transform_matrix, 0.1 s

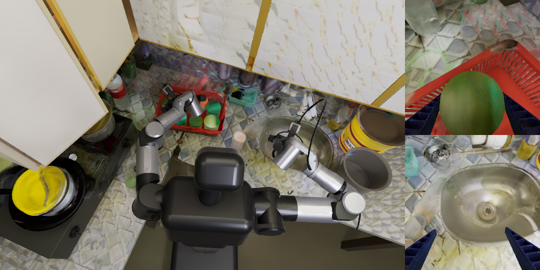R 358 -373 207, 63 -27 -73, -39 -92 0, 103. L 614 249 110, 48 57 -66, 77 -64 0, 88. Camera -193 20 1269, 47 1 -88, 5 -100 1
right matrix: 0.675 -0.389 0.627 0.358 -0.283 -0.921 -0.267 -0.373 0.682 0.003 -0.731 0.207; gripper: 0.103
left matrix: 0.422 0.769 0.481 0.614 0.511 -0.640 0.574 0.249 0.749 0.004 -0.663 0.110; gripper: 0.088

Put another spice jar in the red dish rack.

right matrix: 0.675 -0.389 0.627 0.358 -0.284 -0.921 -0.267 -0.373 0.682 0.002 -0.732 0.207
left matrix: 0.422 0.769 0.480 0.613 0.510 -0.639 0.576 0.250 0.750 0.001 -0.662 0.103; gripper: 0.047
